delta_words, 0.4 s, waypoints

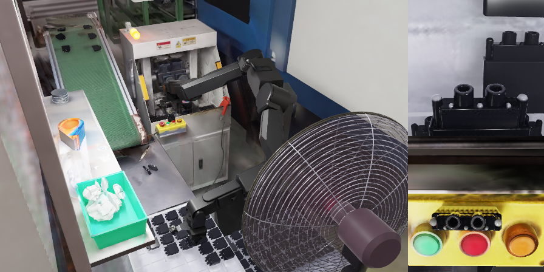R -214 1192 2043, 1 100 -1, 91 0 42, 87. L -42 1171 972, -7 100 1, -41 -4 91, 47. Camera 1235, 0 56 83, 100 0 0

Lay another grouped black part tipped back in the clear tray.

R right 1 down 1 tipaway 0 open 1 L right 4 up 4 near 7 tipnear 1 close 11
